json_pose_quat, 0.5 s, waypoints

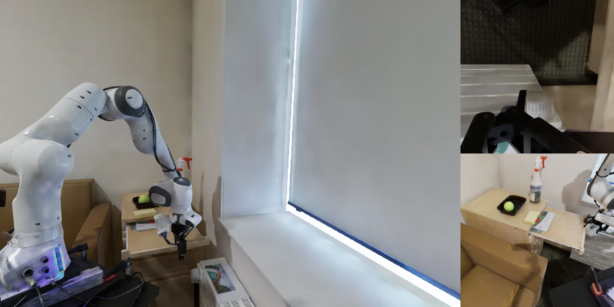R 470 -131 -48, 11 14 -98, 63 75 18, 89. Camera -373 -820 533, 88 46 -13, 47 -88 2
{"arm": {"position": [0.470, -0.131, -0.048], "rotation": [0.029, 0.340, 0.936, 0.085], "gripper": 0.089}}

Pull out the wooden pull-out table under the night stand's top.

{"arm": {"position": [0.445, -0.157, -0.047], "rotation": [0.020, 0.343, 0.938, 0.050]}}
